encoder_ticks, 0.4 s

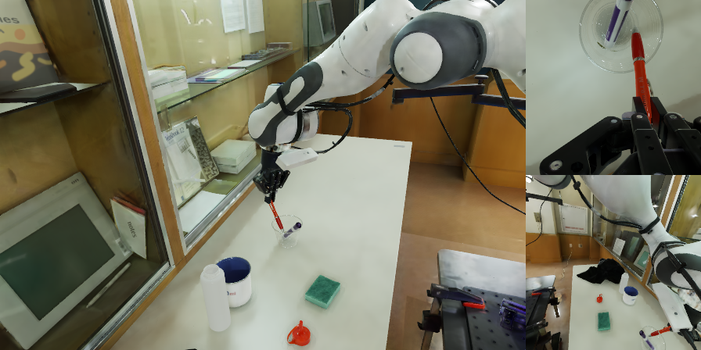R joints -19 48 -10 -86 20 137 -14, 662 -314 146, 12 6 -99, 44 89 11, 11. Camera 329 512 674, 35 -82 -45, -93 -36 -6
1835,2594,1935,1073,2275,3606,1888,11

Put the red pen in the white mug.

1989,2407,1870,833,2226,3726,2051,0
